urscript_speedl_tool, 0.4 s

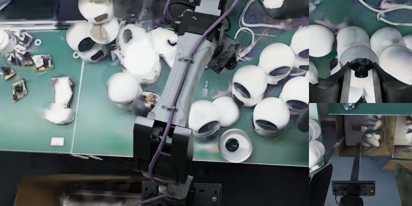R 617 749 254, 3 87 48, 100 0 -6, 87. L 8 923 330, 11 98 17, 66 -20 73, 30. Camera 1060, -18 95 24, 98 18 0

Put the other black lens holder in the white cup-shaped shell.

speedl(in_tool([0.000, 0.000, 0.000, 0.00, 0.00, 0.00]), a=5) # right
rq_move(0) # right
speedl(in_tool([-0.076, -0.086, -0.046, -0.20, 0.25, 0.05]), a=5) # left
rq_move(255) # left
